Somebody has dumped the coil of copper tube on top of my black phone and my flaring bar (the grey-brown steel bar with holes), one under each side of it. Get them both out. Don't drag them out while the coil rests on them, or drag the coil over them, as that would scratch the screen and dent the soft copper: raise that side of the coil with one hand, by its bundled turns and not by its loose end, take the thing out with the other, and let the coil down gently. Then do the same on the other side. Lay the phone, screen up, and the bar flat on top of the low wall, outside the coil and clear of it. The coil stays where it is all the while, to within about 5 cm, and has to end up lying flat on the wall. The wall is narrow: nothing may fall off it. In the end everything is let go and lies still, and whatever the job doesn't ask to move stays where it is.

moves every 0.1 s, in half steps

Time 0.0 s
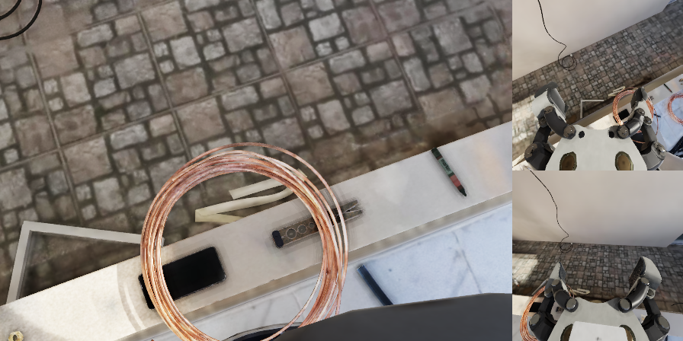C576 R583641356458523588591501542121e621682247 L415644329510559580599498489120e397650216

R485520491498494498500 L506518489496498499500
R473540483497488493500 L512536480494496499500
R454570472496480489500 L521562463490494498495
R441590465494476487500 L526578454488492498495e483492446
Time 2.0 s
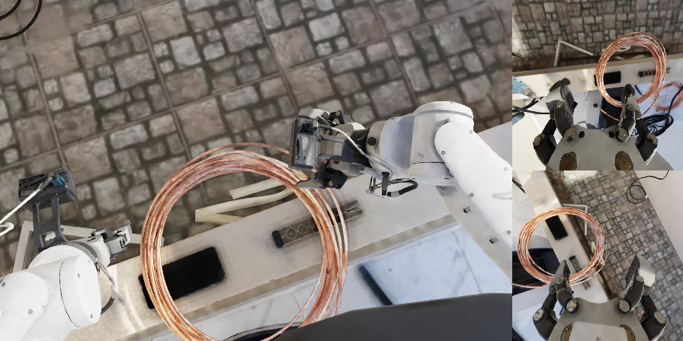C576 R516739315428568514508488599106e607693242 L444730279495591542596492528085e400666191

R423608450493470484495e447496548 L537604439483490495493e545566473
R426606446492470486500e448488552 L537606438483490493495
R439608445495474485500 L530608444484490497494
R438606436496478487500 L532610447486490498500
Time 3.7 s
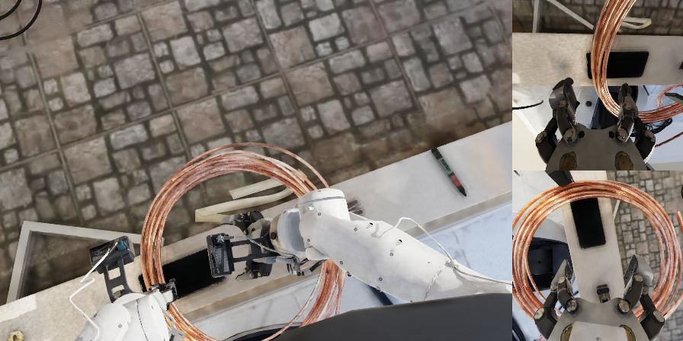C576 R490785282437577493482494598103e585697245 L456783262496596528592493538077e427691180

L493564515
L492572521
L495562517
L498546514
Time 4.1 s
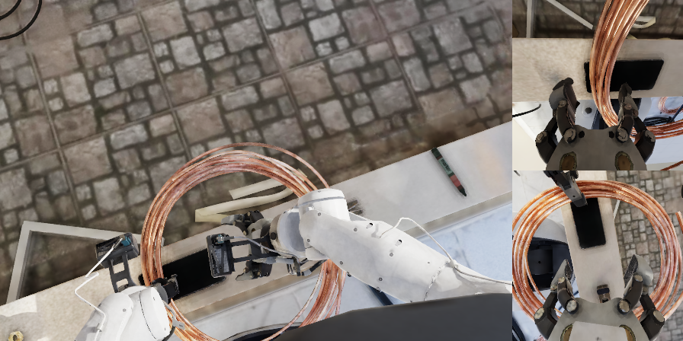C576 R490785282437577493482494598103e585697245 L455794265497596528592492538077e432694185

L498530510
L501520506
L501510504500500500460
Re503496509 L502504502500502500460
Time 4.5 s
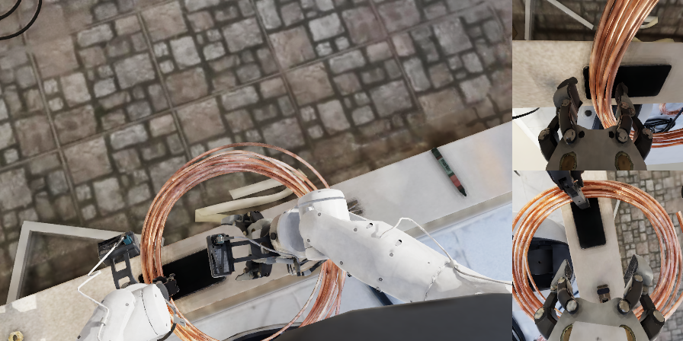C576 R490785281437577493482495598103e585697245 L454799266496596527592493538055e434695187

Re503496509 L502500502502502500460
R503498505 L500500502502500500460
R503498507 L500500502500500500461
R501498504 L500498502500500500461
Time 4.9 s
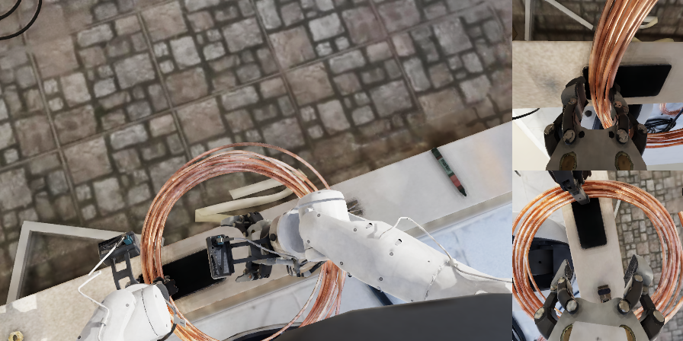C576 R490785281437577493482495598103e585697246 L454799266496596528592493538040e434695187

R499498504 L500498502500500500461
R494504501 L501496504
R490510498500500498500 L503492507
R481518495501500494500 L505484509500500502490
R475524494501500492500 L504478511501502504490
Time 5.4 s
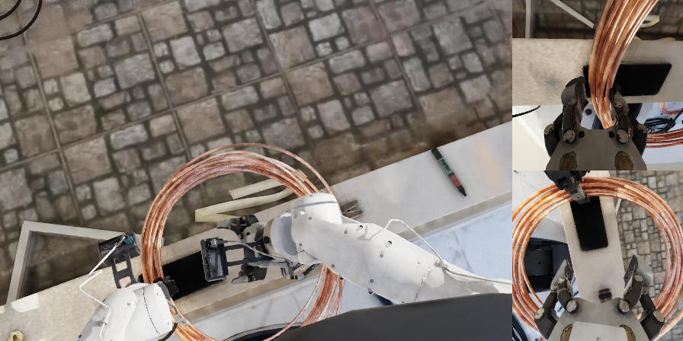C576 R487788280439579493482495598103e581697246 L454798266495596526592494539040e434695187

R470528489501500492500 L504470513501502504490
R470532489501502492500 L504466511501502504490
R471528489501500492500 L502468511
R475524492501500492500 L503472509502502502490e501500492
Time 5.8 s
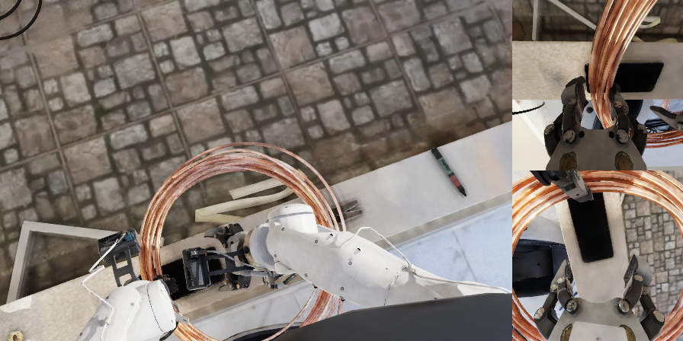C576 R482795277443582494482495598103e571697245 L454793266492596526592497538040e432694187

R482516497 L501480504e506502491
R488510498 L504486501
R498506502 L504492503
R499500504 L503494507
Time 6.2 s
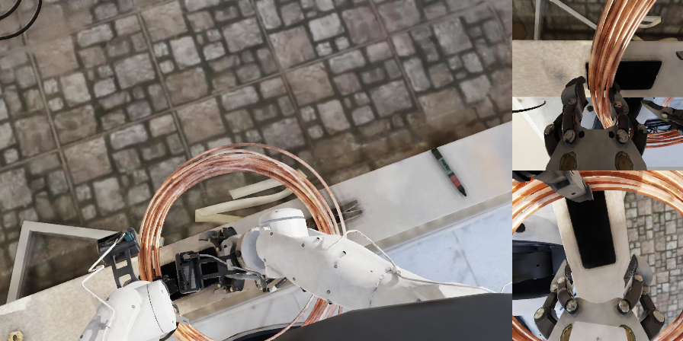C576 R480797276444583494483495598103e566696245 L454791265492596525592498538040e433694185

R499498504 L503494507
R499498504 L501494506
R499498504 L503494507
R499498504 L503494507
R499498504 L501494506
L501494506
L503494507
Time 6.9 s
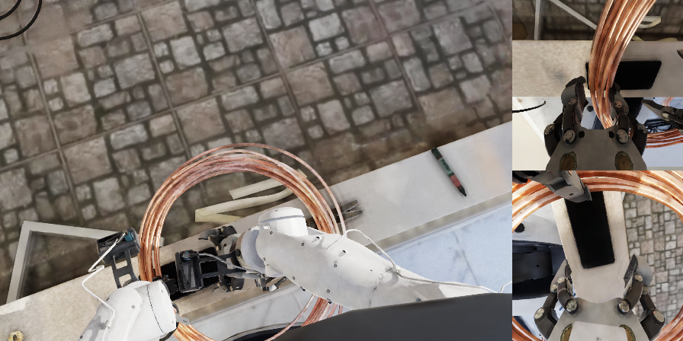C576 R479796277444583494483495598103e565695245 L454791265492596525592498538040e433694185

L503496507
L501496506
L501494506
L503494507
R496510499 L503496507
R490520496 L501496506
R490520496500500498500 L501496506
R494514497 L503496507
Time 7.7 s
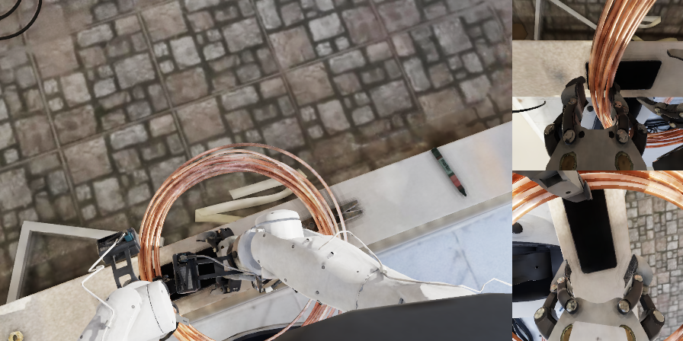C576 R478800276445583494483495598103e560694245 L454791265492596525592498538040e433694185

R496508499 L503496507
R498506500 L501496506
R498502502500500500460 L501496506
R500502502500500500460 L501496506
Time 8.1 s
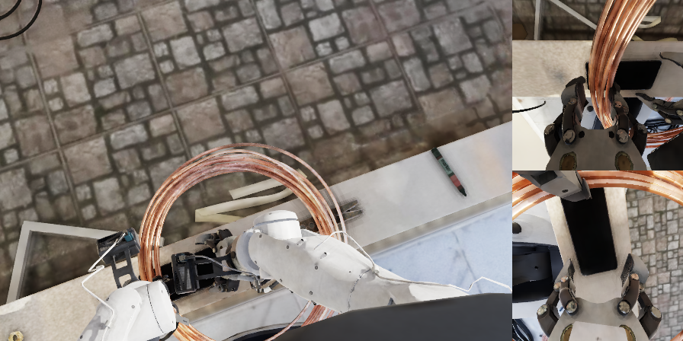C576 R478801276445583494483495598084e557693245 L454791265492596525592498538040e433694185

R500500500500500500470 L503496507
R500500500500500500485 L503496507
R500500498500500500485 L501496506
R500500498500502500485 L501496506
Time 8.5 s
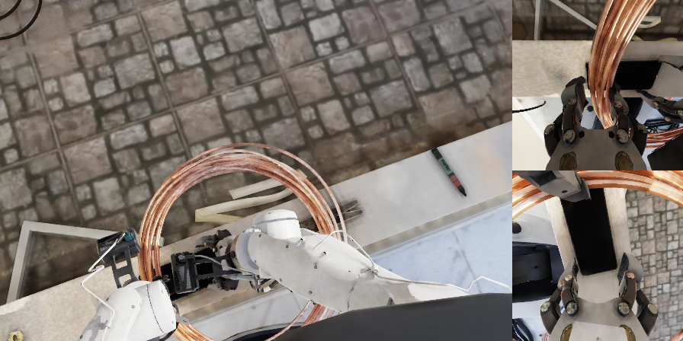C576 R478800276445583494483495598077e557693245 L454791265492596525592498538040e433694185

L503496507
R500498498 L503496507
R504498501 L501496506
R510498504 L501496506
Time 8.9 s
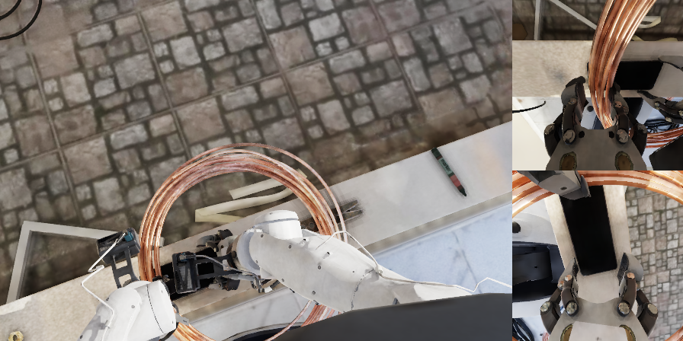C576 R479800277445584495483495598077e559694245 L454791265492596525592498538040e433694185

R519498505 L503496507
R527498509 L503496507
R538498513 L501496506
R546498516 L501496506
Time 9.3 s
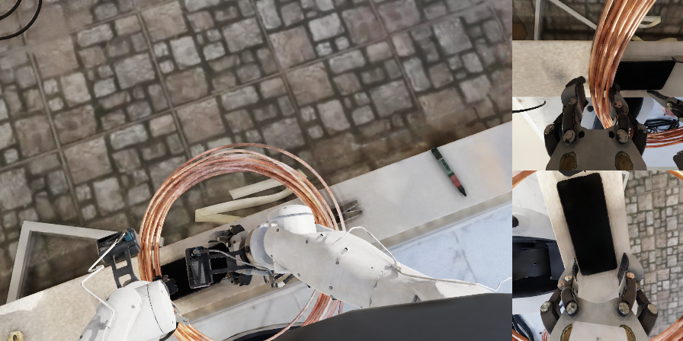C576 R485800279446584495483495598077e567695246 L454791265492596525592498538040e433694185

R558498518500502502490 L503496507
R561498521 L503496507
R554498518500504502490 L501496506
R542498515 L501496506
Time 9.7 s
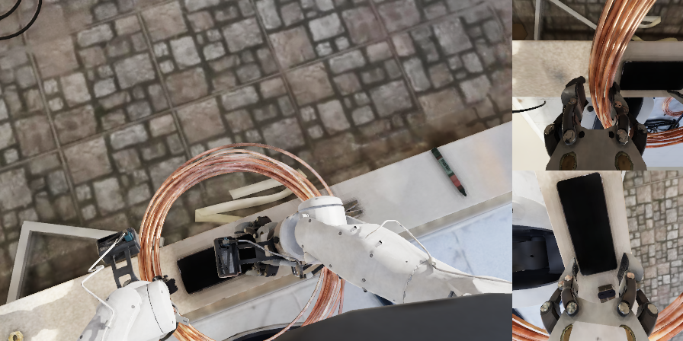C576 R496800283445584496485495599077e577696247 L454791266492596525592498538040e433694185

R525498506 L501496506
R515498505 L503496507
L503496507
R498500500 L501496506
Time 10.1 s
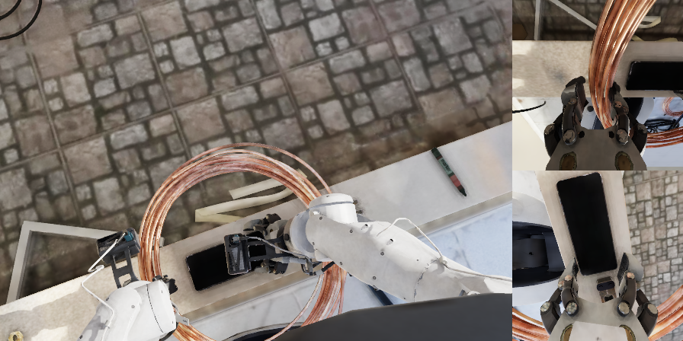C576 R500801284445584496485495599077e580696247 L454791266492596525592498538040e433694185

R496500499 L501496504
L503496505
L503496507
L503496505
L501496504
L501496504
L503496505
L503496505
L503496505
L501496504
L501496504
L503496505
L503498505
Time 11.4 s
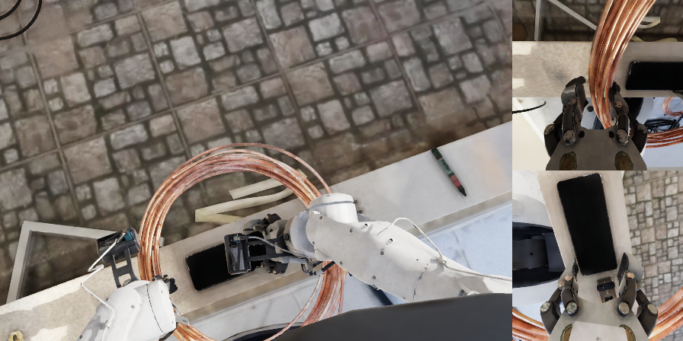C576 R500801284445583496485495599077e580696247 L454791266492596526593498538040e433694185

R496498499500500500519 L501504504
R496498499500500500519 L502510502
R496498499500500500516 L502522500503500496490
L502532500503500494490
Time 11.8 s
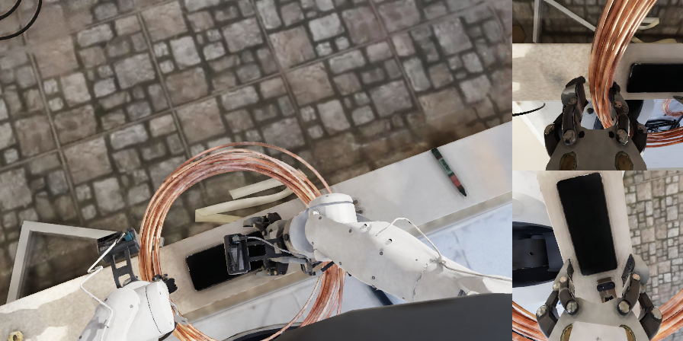C576 R500801284445584496485495599094e580696247 L454793266493596527593497537040e433695186

R496474499 L503532496
R498448500 L501526496501498496490
R510424504498516500500 L500520498
R521414506495530495500 L498516498501500496490
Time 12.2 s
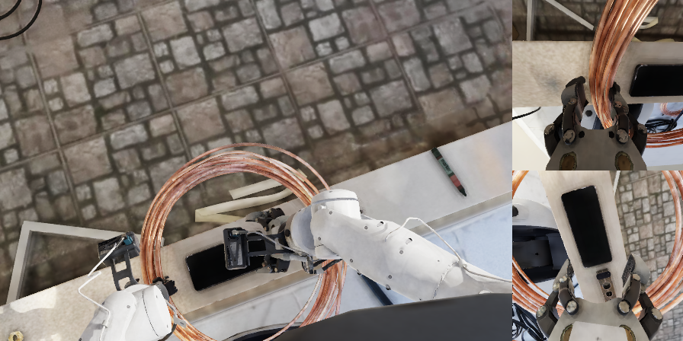C576 R501792285447585498490496599095e588697245 L454798266495596528592493538040e435696186

R533432506491548492500 L498512498
R541454511490560488500 L498510498
R550472507488564486500 L499508496
R547470508488562488500 L499506496
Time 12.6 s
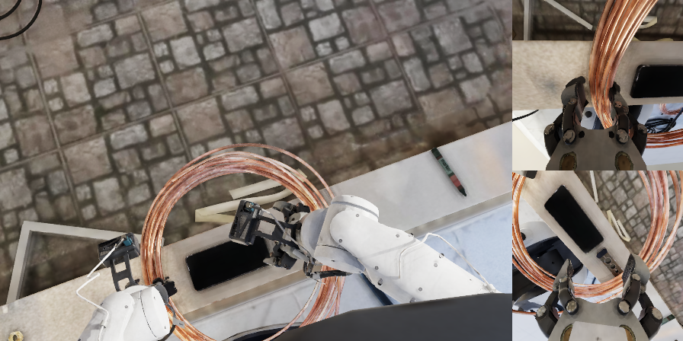C576 R510782289457590513530501595095e596700236 L454800266497596528592492537040e436696186

R550472507488562488495 L498504498500500500536
R549470511488564486495 L498504498500500500536
R556482514488564486500 L496504497500500500531
R565492522490564486500 L497504495498498500512
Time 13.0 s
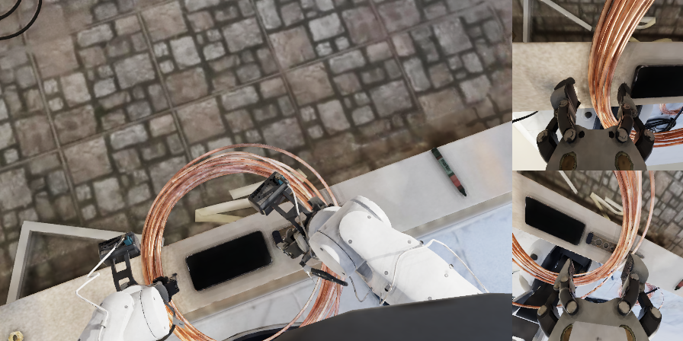C576 R524777293479595521574502567091e596702230 L454800266498596529593491537074e436696186

R577510526490556488500 L497504493
R574518527492546490500 L497504493
R563522521494534491500 L498480487
R544516514495524493500 L499456482
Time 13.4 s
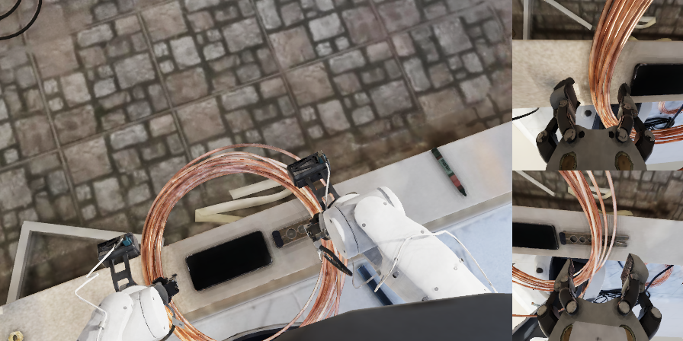C576 R537780297492598520591499542091e596702229 L454797265498596528592491538075e434695184

R521508506498512498500 L502426476500504500500
R508502503 L507406471502508500500
L533436496508534501506
L560478519512560500506
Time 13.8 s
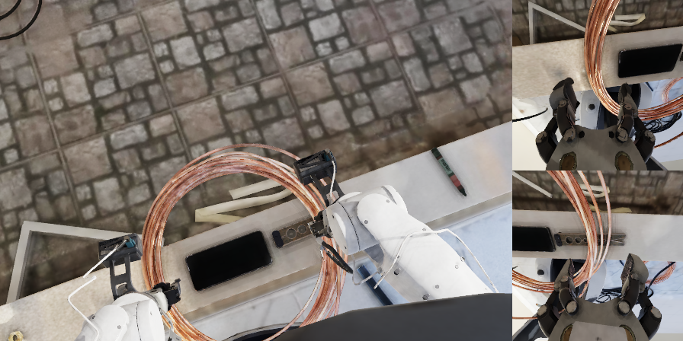C576 R539781298493598520592498539091e595702229 L460783264503595532597490521078e426690180

L570502529512570500509
L562506531512570502506
L561506533514570502508
Re508496510 L561506535514568502506
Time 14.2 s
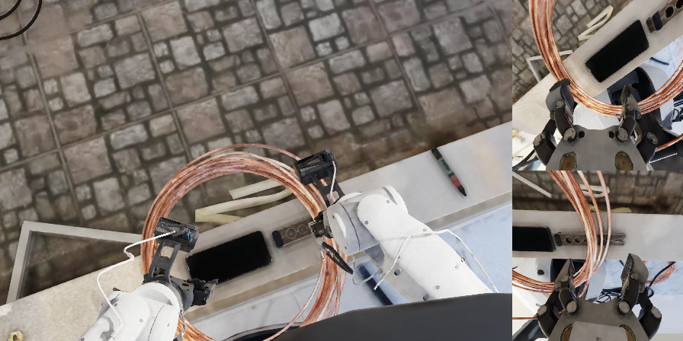C576 R539781298493598520592499539091e596702229 L474783270521591536594490468088e423690189

Re508496510 L561506533514568502509
L561506535514568502506
L563506535514570500508
L561508537514568500506
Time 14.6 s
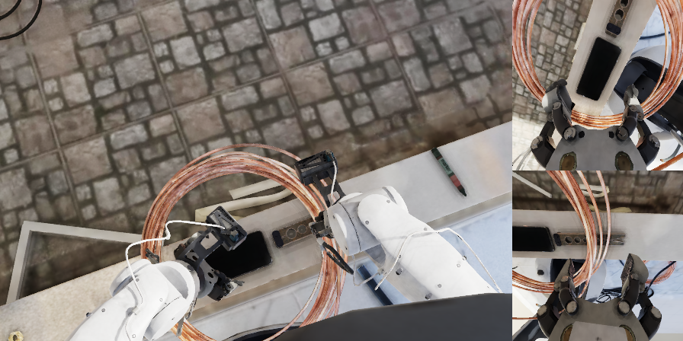C576 R539781298493598520592498539091e597702230 L486783276537588531571495430096e424690200

L534526524512558502500
L512544512510550502500
L496546501506536503500
L494536501504524503500
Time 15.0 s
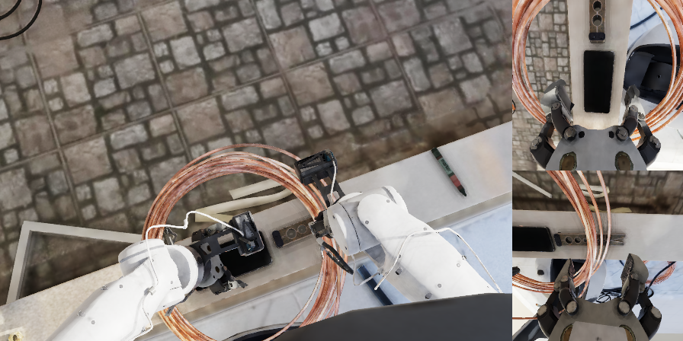C576 R539781298493598520592498539091e597702230 L492789279548585522539502408099e427689211

L496520499502512502500
L494510497
L496504497
L496504497
L496504497
L496504497
L496504499
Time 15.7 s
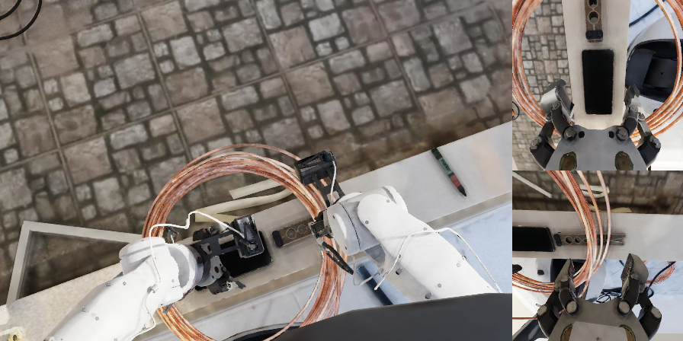C576 R539781298493598520592498539091e597702230 L491791279548585520535502407099e428689213

L496502499
hold
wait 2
L498520502
L496540501
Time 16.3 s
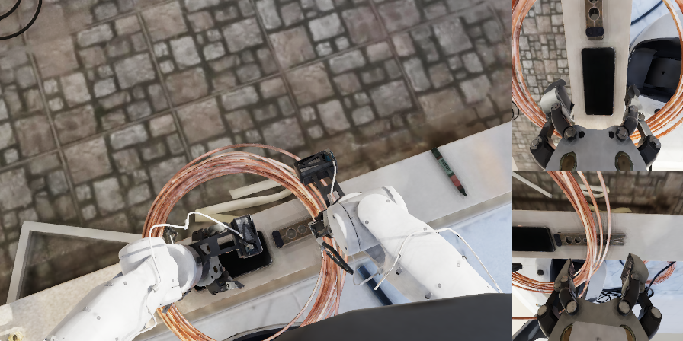C576 R539781298493598520592498539091e597702230 L491793279548586520535503406099e429690214

L496546499
L498540500
L500530502
L500520500
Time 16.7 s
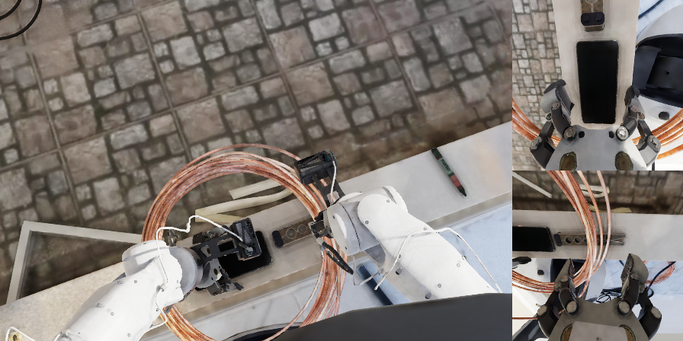C576 R539781298493598520592498539091e597702230 L490801279547586520535502407099e434691216

L500512500
L502508500
L504504503500500500461
L502500502500500500461
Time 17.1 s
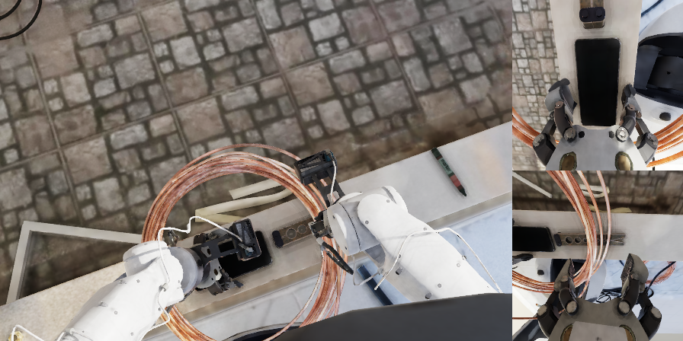C576 R539781298493598520592498539091e597702230 L490802279547586520535502407083e435691217

L502500502500500500473
L502500500500500500484
L502500500500500500484
L502500500500500500484
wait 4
L500490500
L500482500
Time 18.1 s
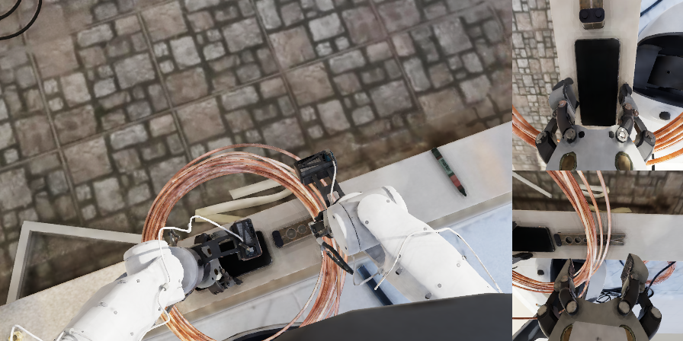C576 R539781298493598520592498539091e597702230 L490801279547586520535502406078e434691216

L496454499
L494430499
L473410493
L452402483
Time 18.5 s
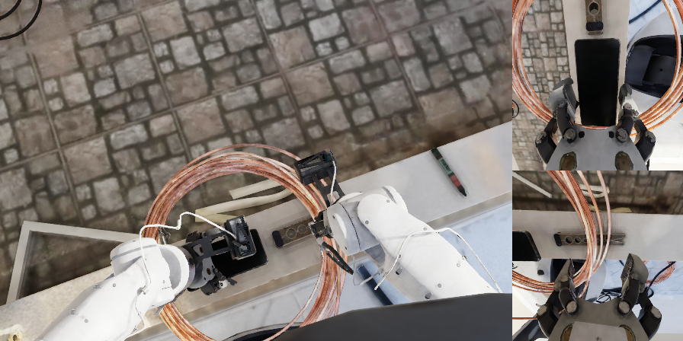C576 R539781298493598520592498539091e597702230 L486787277547586519535502407078e423687211

L412440468
L393476461
L376500452
L376500454
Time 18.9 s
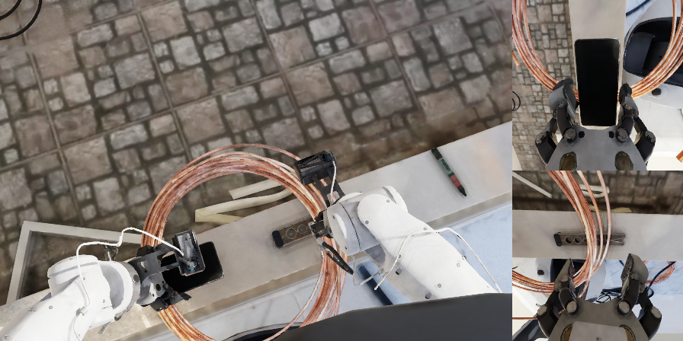C576 R539781298493598520592498539091e597702230 L468782270547586520535502406078e410679203

L378498454
L374500454
L372502453
L372502453
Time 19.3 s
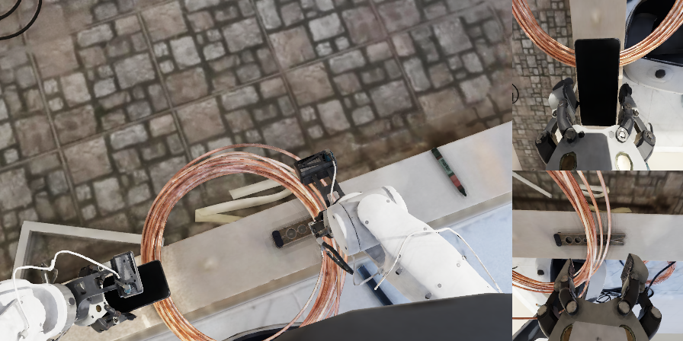C576 R539781298493598520592498539091e597702230 L441782261548585520535503406078e402669197

L382522453
L388540456
L432564472
L473578491
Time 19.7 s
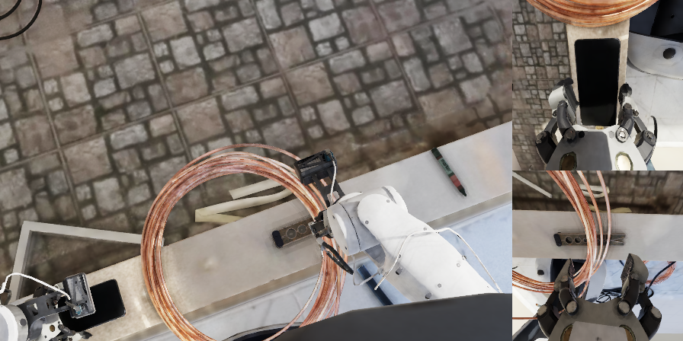C576 R539781298493598520592498539091e597702230 L423789253547586520535502406078e402669197

L502566502
L498550502
L495532503
L500522502
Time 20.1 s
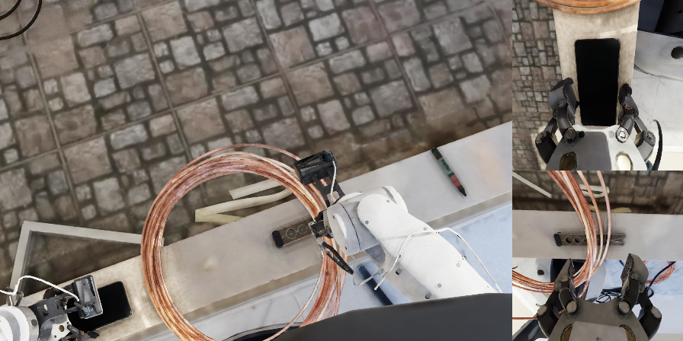C576 R539781298493598520592498539091e597702230 L423800253547586520535502406078e409678202

L500512502
L500508502
L499502504502498498516
L499500504502498500516
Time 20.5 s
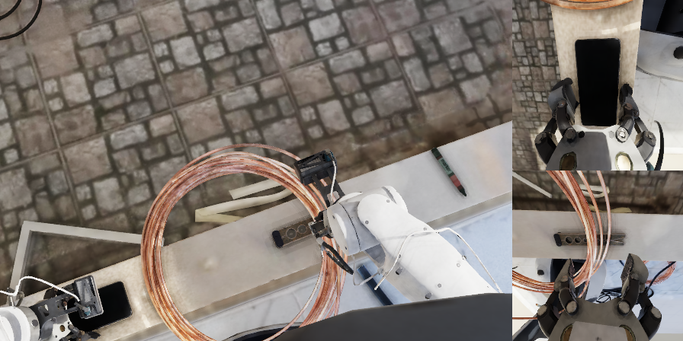C576 R539781298493598520592498539091e597702230 L423802253547586520536502407080e411679203

L502500502500500500513
hold
hold
hold
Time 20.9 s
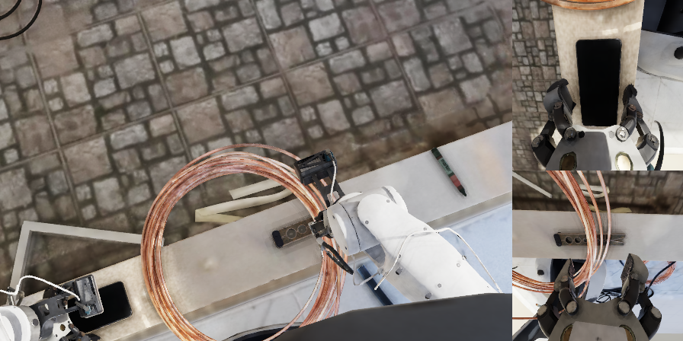C576 R539781298493598520592498539091e597702230 L423802254547586520536503407092e410678203

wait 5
L500476500
L500452500
L498418500
L500396498
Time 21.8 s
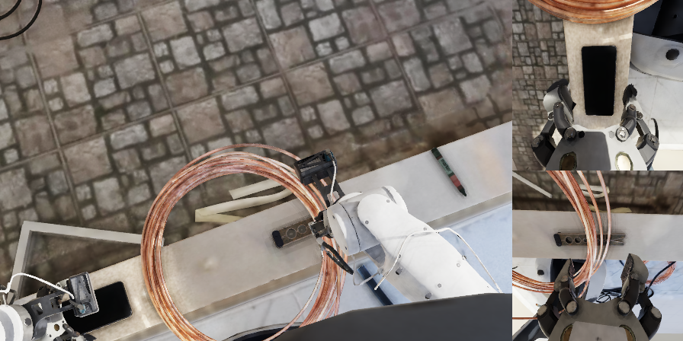C576 R539781298493598520592498539091e597702230 L423793254547586520536502407092e404672199

L530390511503500496496
L563398525503500494500
L603438538502502490489
L618474547502502490491
